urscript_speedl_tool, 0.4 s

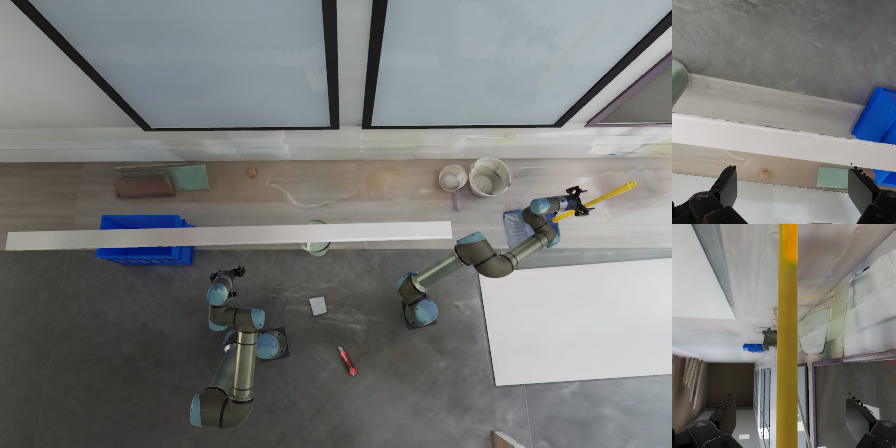R 1201 1870 603, 95 24 18, -19 0 98, 87. L -528 1825 262, -11 88 47, -98 -1 -22, 88. Camera 2380, -2 97 25, 100 2 0

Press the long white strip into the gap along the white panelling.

speedl(in_tool([0.010, 0.218, -0.165, -0.26, -0.01, 0.13]), a=5) # right
rq_move(1) # right
speedl(in_tool([0.000, 0.000, 0.000, 0.00, 0.00, 0.00]), a=5) # left
rq_move(0) # left
